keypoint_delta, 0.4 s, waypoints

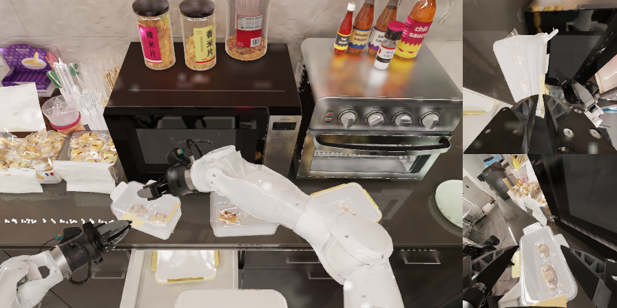R -208 723 513, -79 57 22, 52 43 73, 76. L -263 771 425, 73 18 66, 8 -98 17, 6. Camera 854, 1 75 66, 100 -1 0

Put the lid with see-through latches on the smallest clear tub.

R488503505499500501500499501 L499503500499508498500496500
